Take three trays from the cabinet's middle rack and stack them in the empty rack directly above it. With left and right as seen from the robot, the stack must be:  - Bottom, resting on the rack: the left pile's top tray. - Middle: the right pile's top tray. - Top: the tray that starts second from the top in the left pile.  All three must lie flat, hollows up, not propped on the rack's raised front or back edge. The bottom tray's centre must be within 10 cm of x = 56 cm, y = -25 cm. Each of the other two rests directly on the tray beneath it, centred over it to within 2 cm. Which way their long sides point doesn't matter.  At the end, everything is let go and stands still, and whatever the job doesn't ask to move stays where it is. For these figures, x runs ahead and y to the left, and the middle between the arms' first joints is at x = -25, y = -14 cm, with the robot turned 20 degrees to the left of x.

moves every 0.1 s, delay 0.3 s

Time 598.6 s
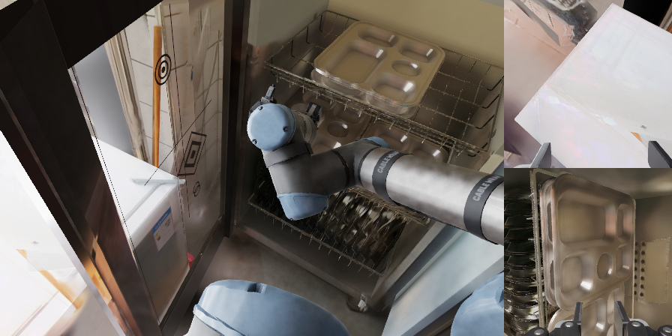C548 R547649409541564565534423554031 L384604319491587548599501516087

R506549533497500502500
R506537526
R504524518
R503514511
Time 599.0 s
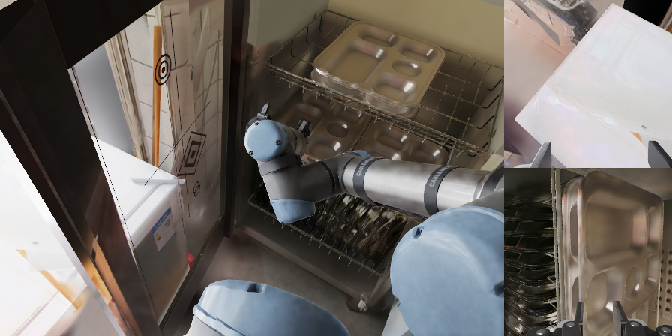C548 R547665416540566563535425556030 L384604319491587548599501516087

R501507506
R500503503
R500502502
hold
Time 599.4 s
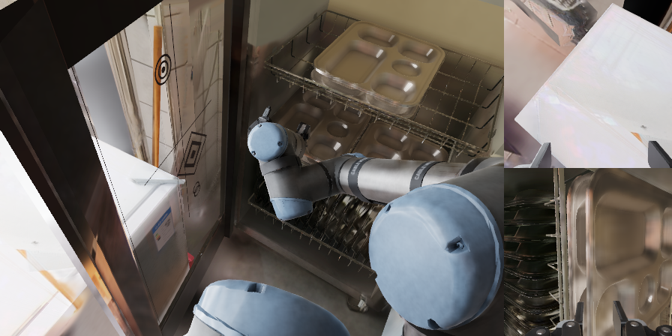C548 R548672421539568562536427557030 L384604319491587548599501516087

hold
hold
hold
hold
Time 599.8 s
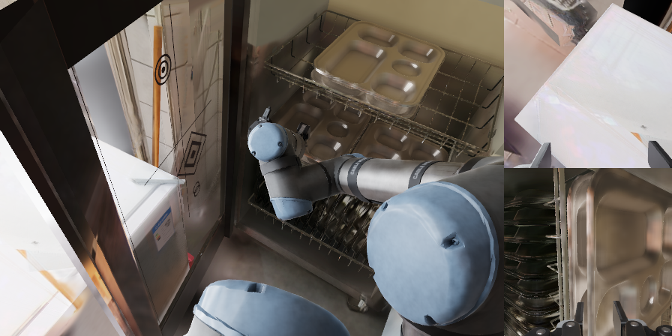C548 R548673421539568562536427557030 L384604319491587548599501516087

hold
R502503503
R504506506
R507511511
R509514514
R509514514
R508512513
